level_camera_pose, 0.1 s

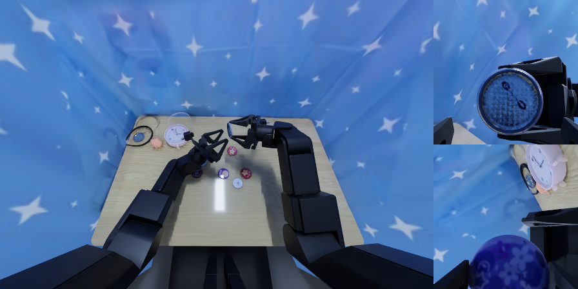R 61 408 298, -90 28 33, 9 87 -49, 57. L 24 430 283, 76 -49 44, 17 -50 -85, 80. Base. Camera 612, 1 87 50, 100 -1 0
R515602325410528533509587451057 L506608321576451544517450415080 B500500500

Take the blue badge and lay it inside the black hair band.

R515602325410528534509587451017 L507607322576452544517450415080
